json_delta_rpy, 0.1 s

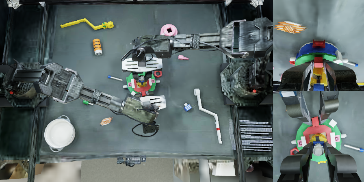R 3 -25 97, -22 -1 -97, -2 100 0, 22. L -48 -33 59, 52 6 -85, -15 99 -2, 15. Camera -264 -1 990, 24 0 -97, -1 -100 0

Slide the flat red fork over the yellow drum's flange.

{"right": {"grip": 0.00}, "left": {"position": {"x": -0.8, "y": 0.5, "z": 0.1}, "rotation": {"roll": 0.0, "pitch": 0.1, "yaw": -0.1}, "grip": 0.42}}
